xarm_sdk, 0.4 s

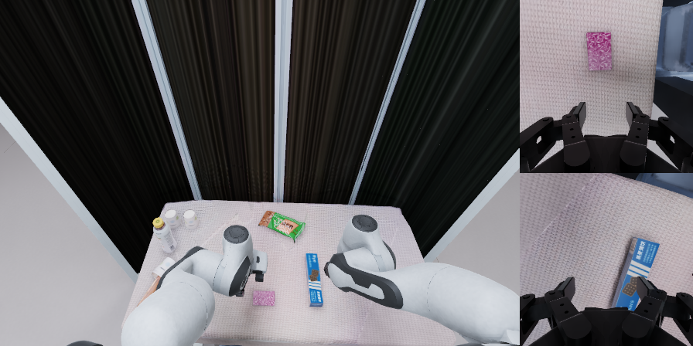R 387 -239 170, 1 1 -100, -27 96 0, 76. L 336 120 173, -1 1 -100, -100 3 1, 50. Camera -64 29 1151, 70 3 -72, 3 -100 -2
right.set_servo_cartesian([387.0, -239.1, 169.8, 179.8, 0.7, -164.4])
right.set_gripper_position(758)
left.set_servo_cartesian([336.1, 120.3, 172.5, 179.5, 0.8, -91.6])
left.set_gripper_position(501)

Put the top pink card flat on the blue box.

right.set_servo_cartesian([350.3, -290.6, 189.7, 179.9, 0.1, -153.9])
right.set_gripper_position(806)
left.set_servo_cartesian([344.2, 72.9, 128.5, 180.0, 0.0, -90.2])
left.set_gripper_position(422)
